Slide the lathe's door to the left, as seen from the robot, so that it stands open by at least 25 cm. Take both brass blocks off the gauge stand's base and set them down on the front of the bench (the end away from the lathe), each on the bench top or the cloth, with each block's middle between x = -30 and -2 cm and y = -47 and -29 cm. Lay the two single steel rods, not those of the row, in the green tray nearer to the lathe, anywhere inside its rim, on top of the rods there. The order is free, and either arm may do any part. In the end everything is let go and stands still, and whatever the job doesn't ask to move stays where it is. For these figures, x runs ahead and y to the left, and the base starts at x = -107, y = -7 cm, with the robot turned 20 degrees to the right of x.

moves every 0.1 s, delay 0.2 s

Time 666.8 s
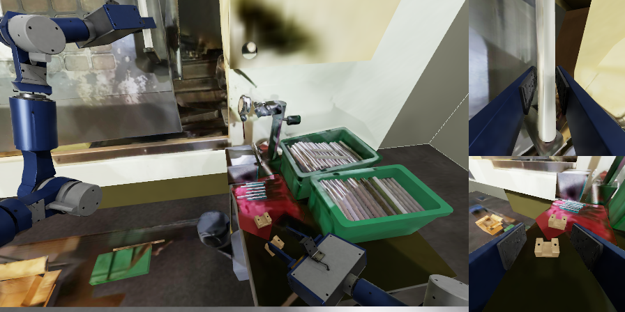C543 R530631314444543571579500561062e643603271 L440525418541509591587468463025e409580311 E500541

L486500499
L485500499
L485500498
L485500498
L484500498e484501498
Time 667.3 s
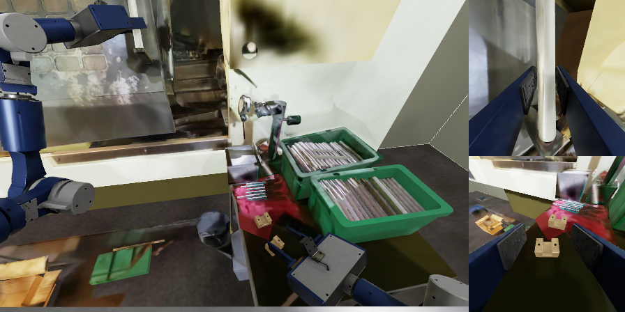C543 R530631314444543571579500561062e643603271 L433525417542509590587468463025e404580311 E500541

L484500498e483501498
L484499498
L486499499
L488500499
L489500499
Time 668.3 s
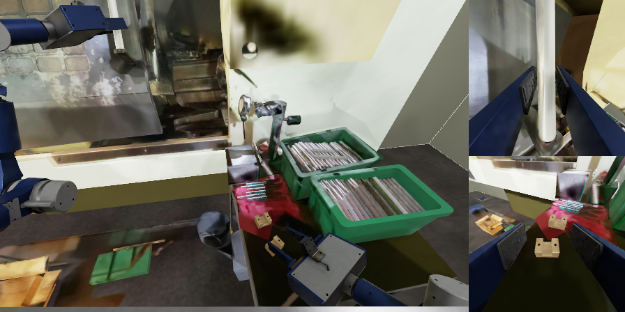C543 R530631314444543571579500561062e643603271 L421525416542509590587468463025e395580310 E500541

L492500500
L493499500
L494499499
L494500499
L494500500
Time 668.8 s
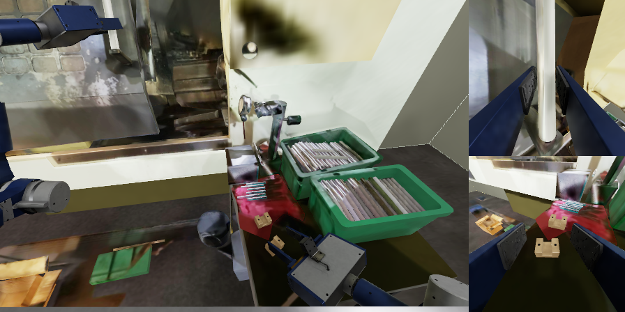C543 R530631314444543571579500561062e643603271 L418525415542509590587468463025e392580309 E500541

L494500500
L494499500
L494499500e490500497
L494500499e490501497
L494500499
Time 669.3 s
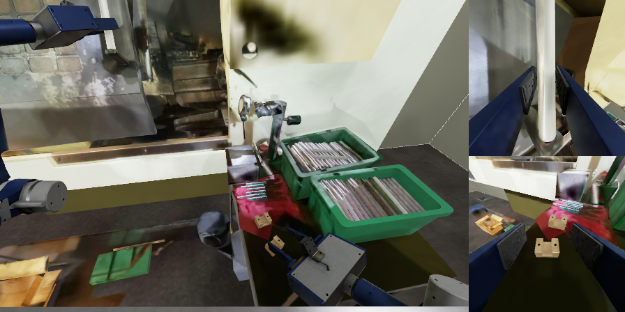C543 R530631314444543571579500561062e643603271 L415525415542509590587468463025e390580309 E500541

L494500500
L495500500
L498500500
hold
hold
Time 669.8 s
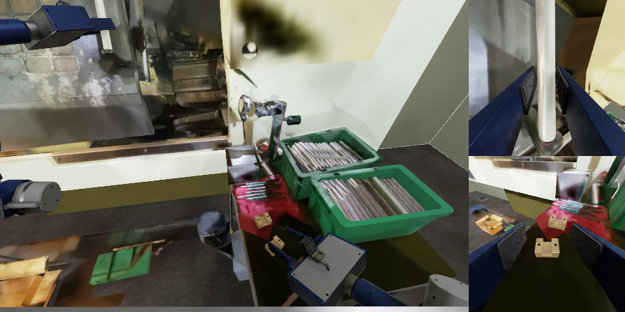C543 R530631314444543571579500561062e643603271 L413525414542509590587468463025e387579308 E500541

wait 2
L496495497501500500540
L493491494500500500540
L493489493499500499529
L494489493500500499508
L494489493
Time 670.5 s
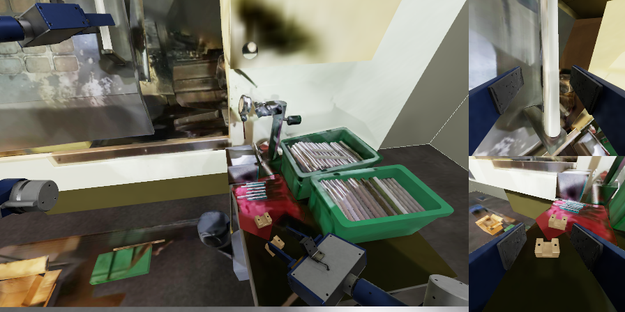C543 R530631314444543571579500561062e643603271 L410523413541509591588470463066e386578308 E500541

L496492495
L496492494e489494498
L495491493e487493497
L493490493
L493489493
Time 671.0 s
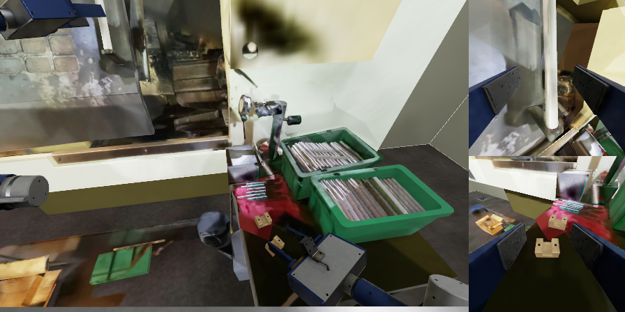C543 R530631314444543571579500561062e643603271 L408519411541509591588470464071e383576308 E500541

L494490492
L496492494
L499497498
hold
hold
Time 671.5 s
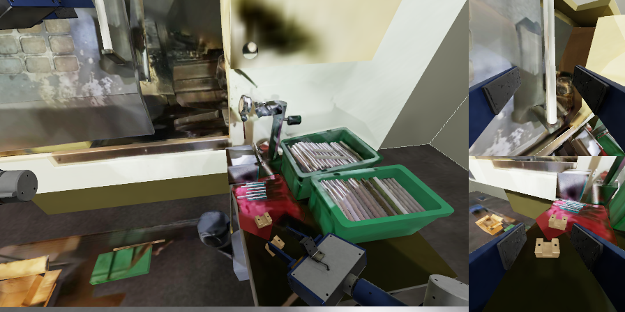C543 R530631314444543571579500561062e643603271 L404514407541508591588470463071e379572307 E500541

hold
hold
hold
hold
hold
hold
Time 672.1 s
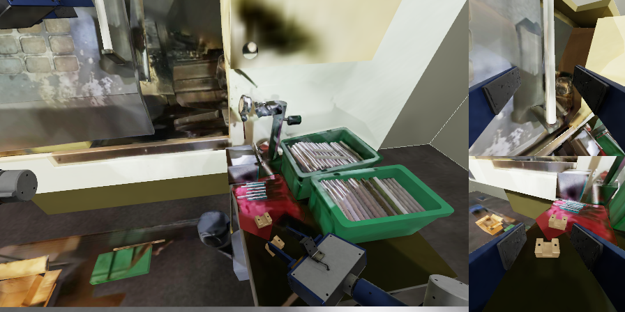C543 R530631314444543571579500561062e643603271 L404513407541508591588469463071e379572307 E500541

hold
hold
hold
hold
hold
